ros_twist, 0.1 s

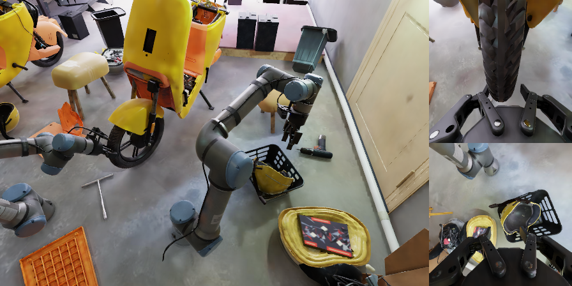R 298 -844 388, -33 18 -93, 94 16 -30, 70. L 280 26 243, 55 -24 -80, -47 -88 -6, 75. Camera -477 -601 1210, 67 8 -74, 12 -99 0

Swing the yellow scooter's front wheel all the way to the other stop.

right_twist: {linear: {x: 0.000, y: 0.000, z: 0.000}, angular: {x: 0.00, y: 0.00, z: 0.00}}
right_gripper: {position: 0.070}
left_twist: {linear: {x: -0.020, y: -0.037, z: -0.006}, angular: {x: 0.08, y: -0.04, z: 0.17}}
left_gripper: {position: 0.074}
